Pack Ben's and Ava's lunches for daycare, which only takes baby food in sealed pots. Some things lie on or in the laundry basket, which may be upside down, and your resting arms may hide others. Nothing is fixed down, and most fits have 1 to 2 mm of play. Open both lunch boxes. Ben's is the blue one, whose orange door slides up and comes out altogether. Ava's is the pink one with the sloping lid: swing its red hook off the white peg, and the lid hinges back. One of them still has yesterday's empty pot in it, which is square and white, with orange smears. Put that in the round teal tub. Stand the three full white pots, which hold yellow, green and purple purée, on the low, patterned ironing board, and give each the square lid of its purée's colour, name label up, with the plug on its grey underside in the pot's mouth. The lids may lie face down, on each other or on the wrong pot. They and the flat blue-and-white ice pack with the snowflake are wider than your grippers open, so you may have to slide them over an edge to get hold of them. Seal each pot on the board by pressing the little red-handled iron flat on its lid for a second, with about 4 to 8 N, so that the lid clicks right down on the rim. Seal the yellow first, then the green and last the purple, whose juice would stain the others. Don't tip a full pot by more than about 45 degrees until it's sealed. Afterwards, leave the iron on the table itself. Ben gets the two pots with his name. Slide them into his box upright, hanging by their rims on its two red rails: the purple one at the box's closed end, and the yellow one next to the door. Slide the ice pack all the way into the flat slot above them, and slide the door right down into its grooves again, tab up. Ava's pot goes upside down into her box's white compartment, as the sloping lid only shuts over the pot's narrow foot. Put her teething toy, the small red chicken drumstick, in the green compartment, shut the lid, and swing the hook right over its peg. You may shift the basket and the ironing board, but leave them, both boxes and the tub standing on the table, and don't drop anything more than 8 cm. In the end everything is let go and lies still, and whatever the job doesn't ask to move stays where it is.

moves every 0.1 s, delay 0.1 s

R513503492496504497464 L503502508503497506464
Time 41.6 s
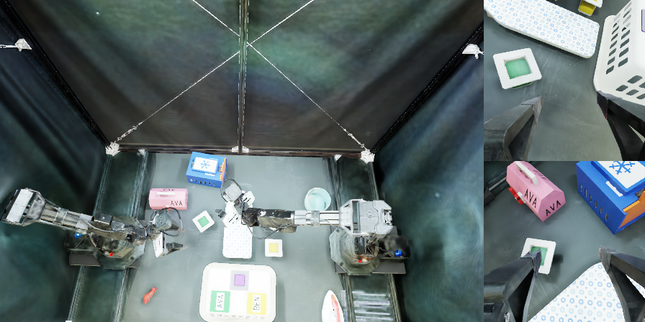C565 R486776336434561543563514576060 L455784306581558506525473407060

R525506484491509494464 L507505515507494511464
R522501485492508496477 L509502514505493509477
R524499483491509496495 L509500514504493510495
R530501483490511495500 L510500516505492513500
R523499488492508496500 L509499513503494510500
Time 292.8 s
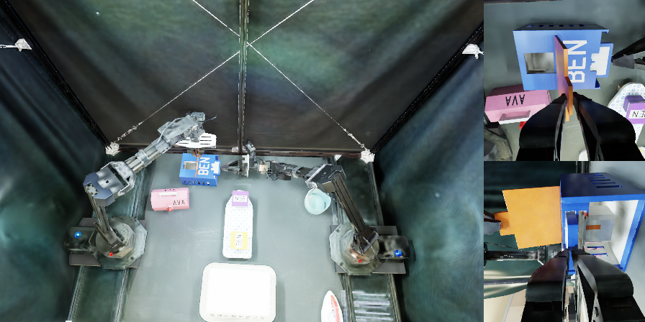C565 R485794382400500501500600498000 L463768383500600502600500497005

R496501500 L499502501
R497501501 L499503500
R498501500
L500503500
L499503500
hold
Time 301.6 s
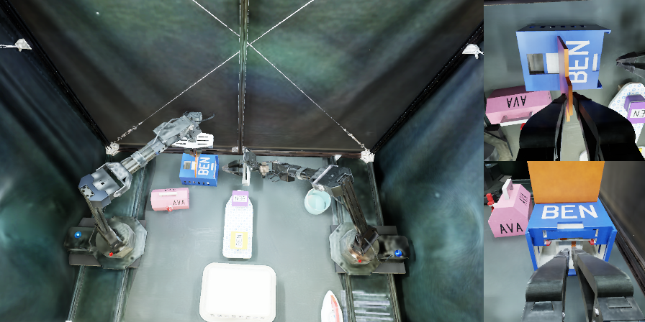C565 R486794381401514505505500600000 L461768383503600503600497497005

L494506501
L493506501
L493506501
R491502501 L493506501
R484504502 L493506501
R485503502 L494506500
R483507499 L493506501
R482507500500500500500 L494506500
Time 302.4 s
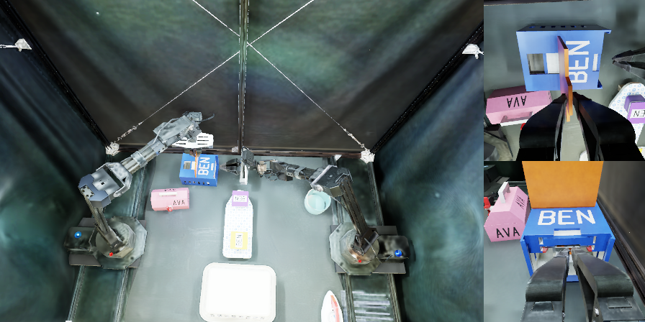C565 R484794382401514505505500600000 L461768383503600503600497497005

R484507499 L493506501
R485506499 L493506501
R487507499 L493506501
R489505500 L493506501
R490507500 L493506501
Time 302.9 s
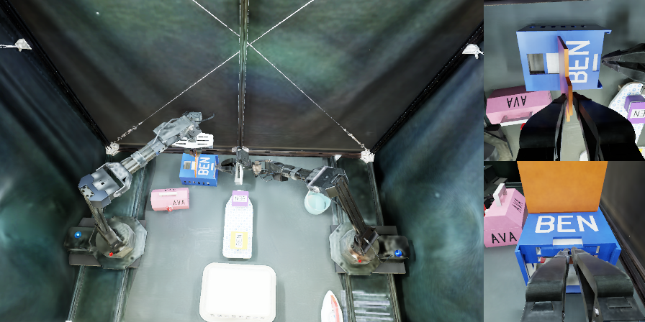C565 R478794382401514506506499600000 L461768383503600503600497497005

R488506499 L493506501
R488506498 L493506501
R491506497 L493506501
R494506497 L493506501
R495505497 L493506501
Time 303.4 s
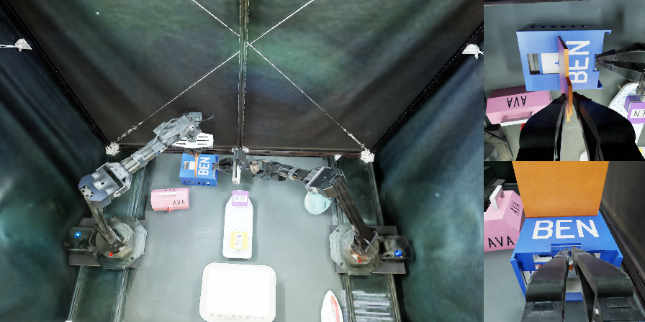C565 R476794383401514506506499600000 L461768383503600503600497497005

R496504497 L493506501
R496504496 L493506501
R495503497 L493506501
R495503497 L493506501
R496504496 L493506501
R495503497 L493506501
R496503497 L493506501
R496504497 L493506501
R498504498 L493505501
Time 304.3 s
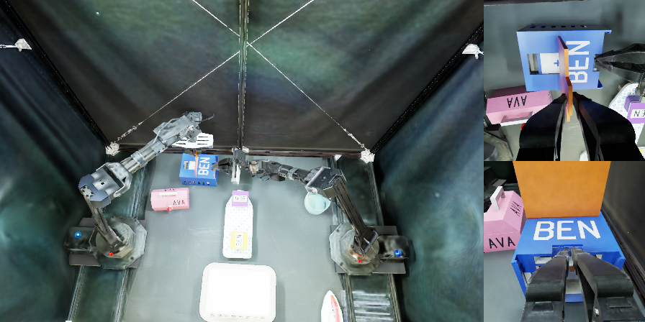C565 R475794382401514506506499600000 L461768383503600503600497497005

R499504499 L493506501
R500502499 L493506501
L493506501
L493506501
L493506501
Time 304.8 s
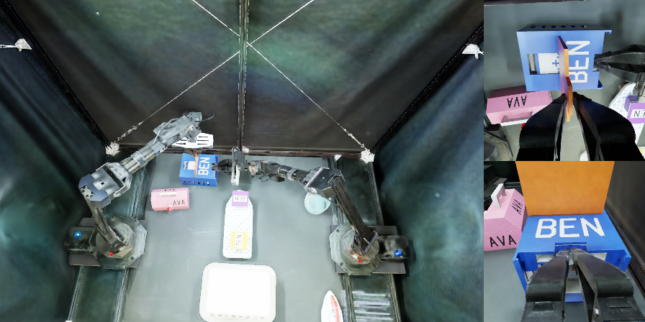C565 R475795382401514505505500600000 L461768383503600503600497497005

L493506501
L493506501
L494506501
L493506501
L493506501
L494506501
L494506501
L493506501
R512500500500501500540 L494506501
R524499501500501500540 L494506501
R530503501500501500540 L494505501
R529507499500500500533 L494506501
R522507496500500500514 L494505501
R513507498500500499500 L495505500
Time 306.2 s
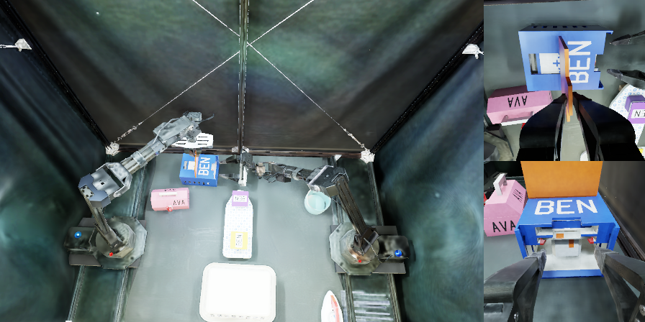C565 R485799381401515506506500600053 L461768383502600503600498497005

R506508499 L494505501
R503508499500500498500 L494505501
R503511499 L494505501
R502513498 L495505501
R503516499500500497500 L494505501
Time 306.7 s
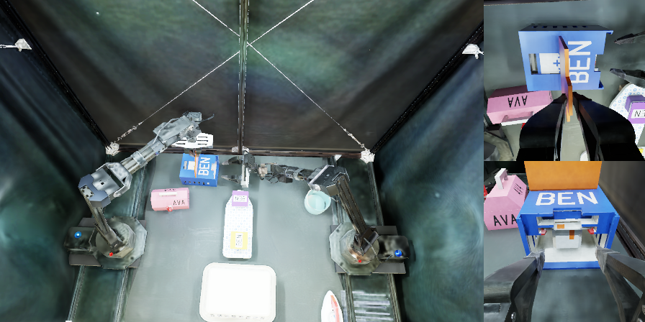C565 R486801381401515506506500600053 L461768383502600503600498497005

R502515499 L495505501
R502514499 L495505501
R501511499 L495505501
R501508499 L495505501
R501505499 L494505501
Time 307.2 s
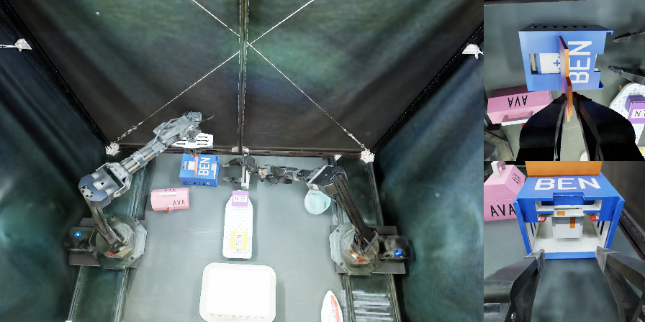C565 R486805381402517506506500600053 L461768383502600503600498497005

R500504499 L495505501
R501504500 L494505501
R500503499 L495505501
R500502499 L495505501
L495505501
L495505501
L495505501
L495505500
L495505501
L495505500
L495505501
L495505501
R490501501500499499500 L495505501
R479502500 L495505501
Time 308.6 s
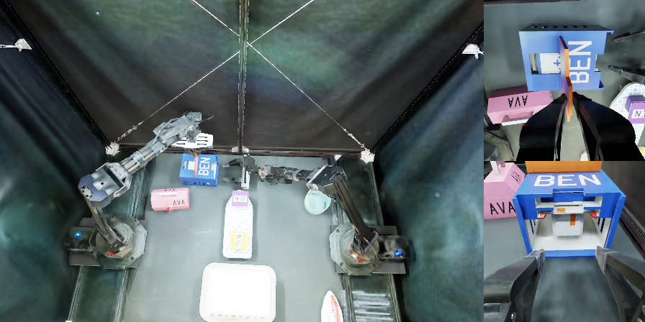C565 R486806381402518506506499600053 L461768383502600503600498497005

R473501500499498500500 L495505500
R472500497 L495505501
R479498499 L495505501
R483498500 L495505501
R485498501 L495505501
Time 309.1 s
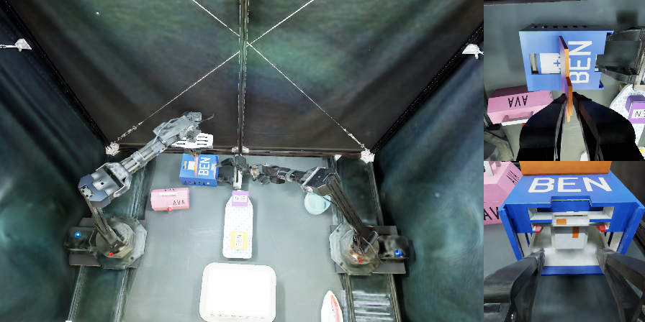C565 R477807382402518504504500600053 L460768383502600503600498497005

R486498500 L495505501
R490497499 L495505501
R491497498 L495505501
R491496500 L496504501
R489496499 L495505501
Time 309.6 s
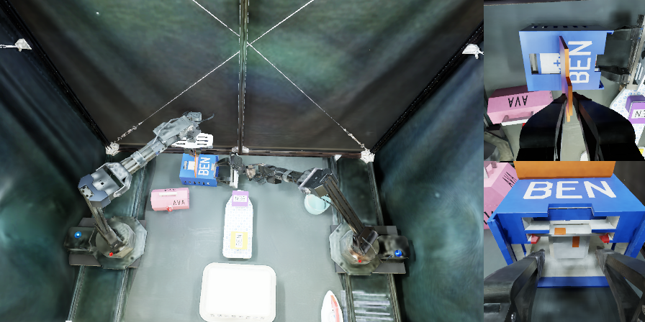C565 R474807382402518504504500600053 L460768383502600503600498497005

R488496500 L495505501
R491496499 L495505501
R494496499 L495505501
R497497500 L495505501
R497496500500499500474 L496505501
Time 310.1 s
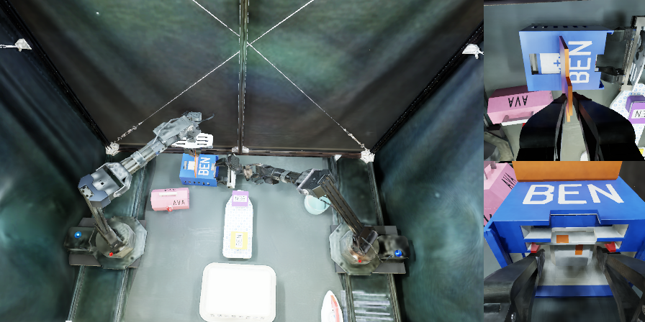C565 R471807382402519504504500600053 L460768383502600503600498497005

R498496501500499500474 L495505501
R498496500500500500485 L495505501
R498495501500500501485 L495505501
R499496501500500501485 L496505500
R498495500 L496505501
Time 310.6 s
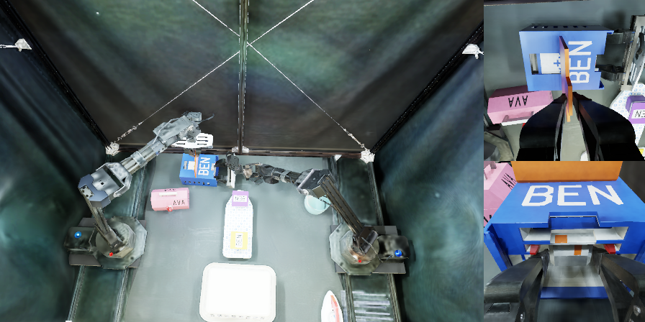C565 R471807382402519504504500600043 L460768383502600503600498497005

L495505501
L495505501
L496504501
L496505501
L496505501
L496505501
L495505501
L496505500
L496505501
L495505501
L495505501
L495505501
L495505501
L495505501
L496505501
R508496501 L496505501
R517494503 L496505500
R523494501 L496505501
R524493501 L495504501
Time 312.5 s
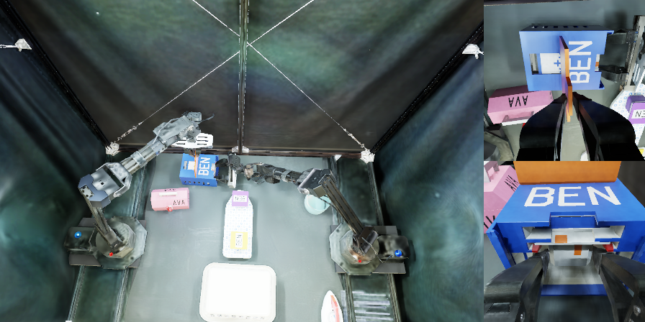C565 R474806381402518503503501600043 L460768383502600503600498497005

R524495501 L496505500
R523495500 L495505501
R523495500501502500490 L495505501
R523495500 L495504501
R523495500 L495504501
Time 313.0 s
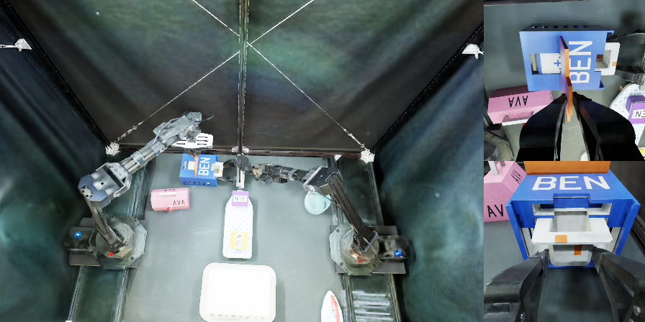C565 R482806381402519503503500600043 L460768383502600503600498497005

R524495500 L496505501
R526494501 L496505501
R527490503 L496505501
R531483505501502499490 L495505501
R535476505503503498490 L496505500
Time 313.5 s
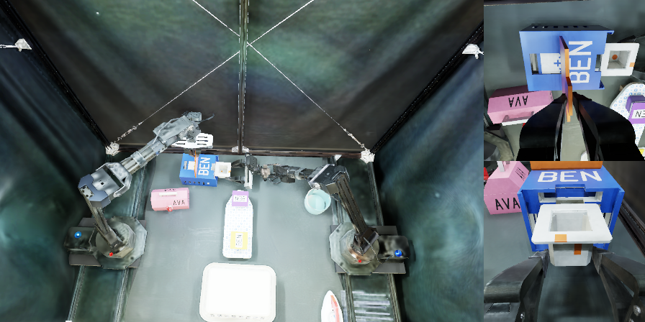C565 R491803381402518504504500600043 L460768383502600503600498497005

R531474500507507492490 L496505501
R527475494510510487490 L496505501
R523473490512511485490 L496505501
R523474487512511484490 L495505501
R528477487511512483490 L495505501
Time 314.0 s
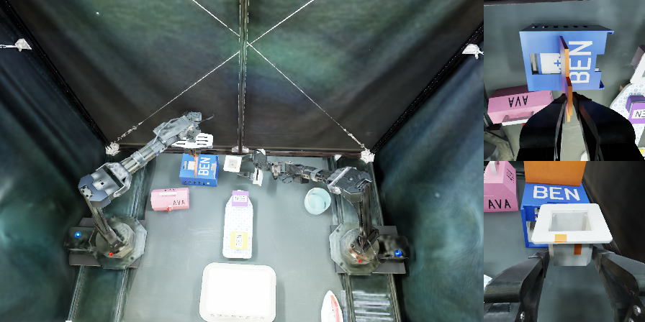C565 R501790381406529519515484598043 L460768383502600503600498497005

R532478487511512483490 L495505501
R537484486509511483490 L496505501
R540490486508511482490 L496504501
R532499489504508486490 L495505501
R533504487502507485490 L495505501
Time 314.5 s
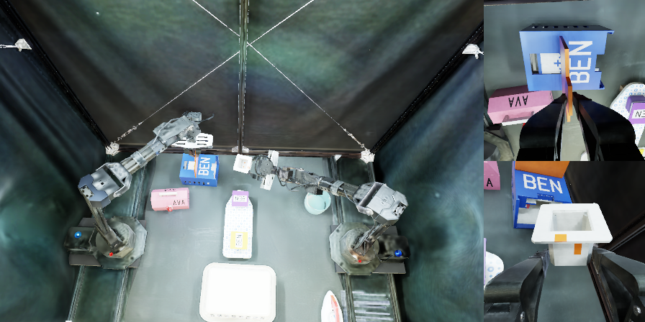C565 R515777376420545541524461589043 L460768383502600503600498497005

R538507486502508483490 L495505501
R532509488502506485490 L496505500
R534511487500506484490 L496505501
R539514485499507481490 L495505501
R533514487499505484490 L495505501
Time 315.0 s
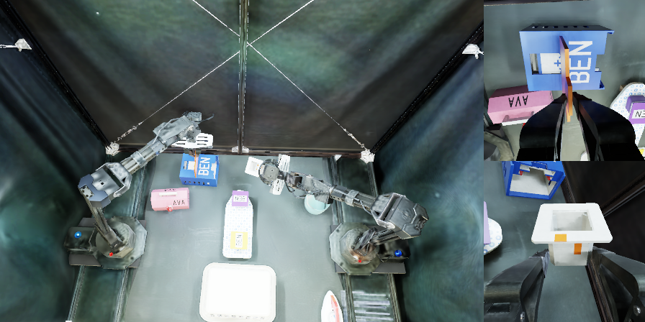C565 R527775372434556550524453585043 L460768383502600503600498497005

R534515486498505483490 L495505501
R540516485497506481490 L495505501
R533514487497504483490 L496505501
R535513487496504482490 L496505501
R540511486495505480490 L496505501
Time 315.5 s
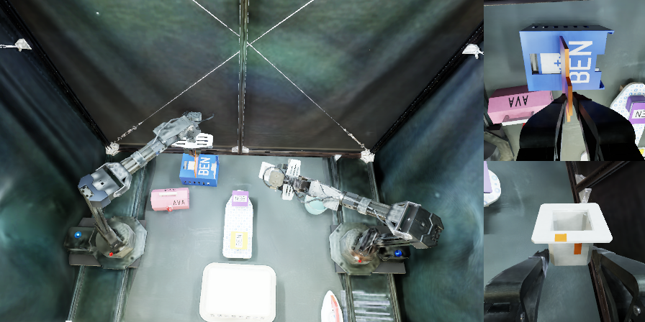C565 R540775367451569554520449583043 L460768383502600503600498497005

R544511483493506477490 L495505501
R545512483491506477490 L495505501
R530510488493504484490 L495504501
R530508490492504485490 L496505501
R535507489490505482490 L496505501
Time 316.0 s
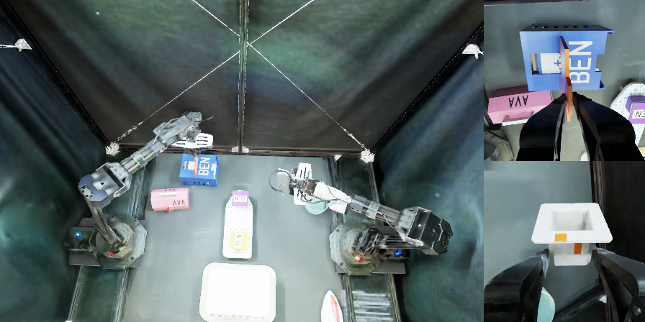C565 R556777361475583550513452587043 L460768383502600503600498497005

R527506492492504486490 L496505501
R528507493491504485490 L496505501
R532508491488505483490 L496505501
R538509488485506480490 L496505501
R538509488484507480490 L496505502
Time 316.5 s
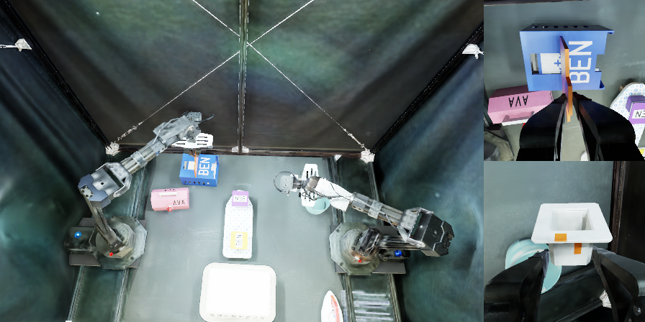C565 R570777356499593537509464593043 L460768383502600503600498497005

R536511488482507480490 L496505501
R533510489482507481490 L496505501
R524508493487505486490 L496504501
R520507493488505489490 L495505501
R519507493487504489490 L496505501
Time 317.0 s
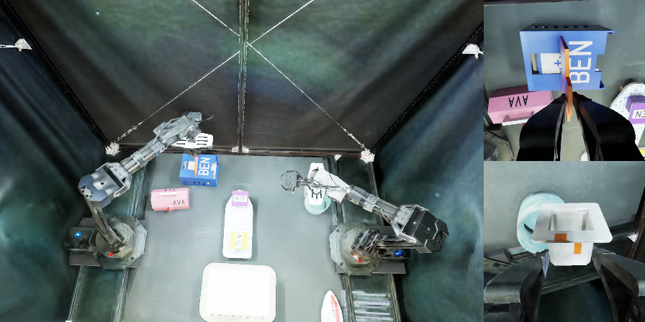C565 R581778352519597517511480597043 L460768383502600503600498497005

R519506493487504489490 L496505502
R515506495490503491490 L495505501
R513506496491503492490 L495505501
R512506496491503492490 L496505501
R513506495490503492490 L496505501
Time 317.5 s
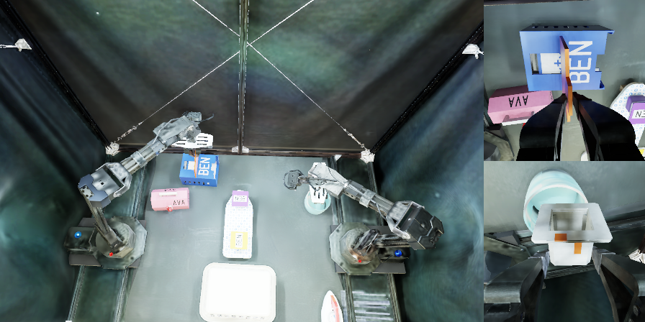C565 R585778350528596505514490599043 L460768383502600503600498497004

R512505495490502492490 L495505501
R512505495490502492490 L496504501
R511505496491502493490 L496504501
R508505497494502495490 L496505501
R506505498496501496490 L496505501
